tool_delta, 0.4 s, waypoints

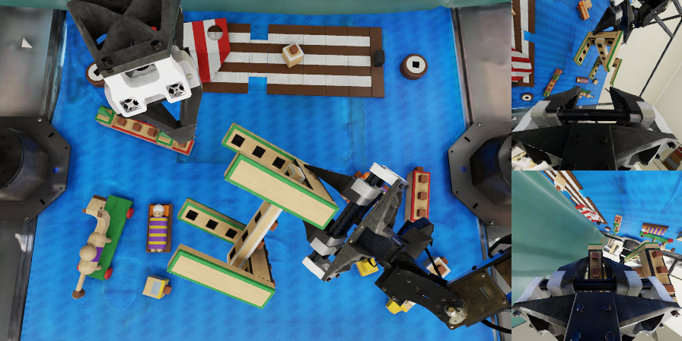R 70 459 77, -65 38 66, -51 43 -74, 31. L -70 299 126, 19 90 -40, 25 -43 -86, 62. Camera 678, 0 98 20, 100 0 0

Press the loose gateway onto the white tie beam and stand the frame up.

R499494497497501513469 L489493505503499489501
